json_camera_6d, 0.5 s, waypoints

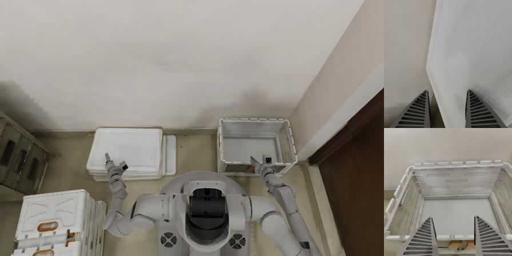R 417 190 1433, 2 -29 96, 100 1 -2, 74. L -598 218 1629, -46 -40 79, 27 79 55, 68. Camera 1725, -2 -51 -86
{"right": {"position": [0.417, 0.190, 1.433], "rotation": [0.002, -0.957, -0.290, 1.000, 0.008, -0.019], "gripper": 0.074}, "left": {"position": [-0.598, 0.218, 1.629], "rotation": [0.846, -0.465, 0.260, 0.267, 0.792, 0.549], "gripper": 0.068}}

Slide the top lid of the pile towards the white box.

{"right": {"position": [0.414, 0.191, 1.422], "rotation": [0.001, -0.947, -0.320, 1.000, 0.010, -0.027], "gripper": 0.100}, "left": {"position": [-0.597, 0.219, 1.632], "rotation": [0.848, -0.465, 0.255, 0.268, 0.791, 0.551], "gripper": 0.070}}
